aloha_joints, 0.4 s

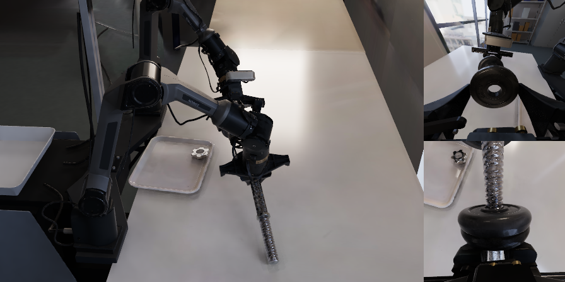R joints 10 109 -71 37 58 -114, 342 -134 93, 0 46 -89, 97 20 11, 22. L joints -21 100 -46 78 -55 -46, 298 4 164, 20 -89 -40, -97 -23 4, 94. Camera 327 -1155 841, -7 84 -53, 100 8 0
[-0.362, 1.745, -0.795, 1.368, -0.954, -0.800, 0.94, 0.172, 1.896, -1.230, 0.639, 1.015, -1.997, 0.22]

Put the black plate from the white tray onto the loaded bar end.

[-0.372, 1.740, -0.815, 1.343, -0.918, -0.797, 0.75, 0.172, 1.896, -1.230, 0.639, 1.015, -1.997, 0.00]
